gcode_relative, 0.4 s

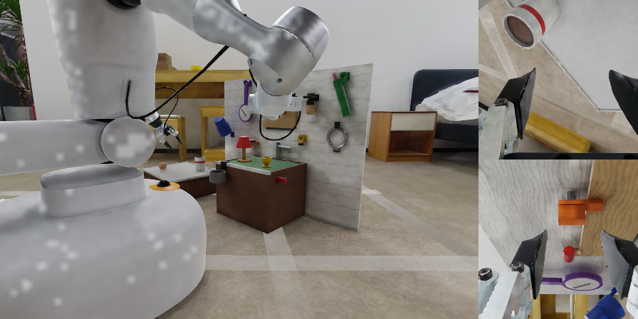R 591 -48 468, 82 57 0, 0 0 -100, 41. L 399 511 265, 64 7 -77, -64 61 -47, 59. Camera -212 -768 448, 62 76 -18, 77 -63 0

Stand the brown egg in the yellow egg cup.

T1 G91 G1 X0.0 Y0.0 Z0.0 A0.0 B0.0 C0.0 S42.0
T2 G91 G1 X-19.8 Y43.9 Z-28.9 A6.9 B0.4 C-0.2 S60.0
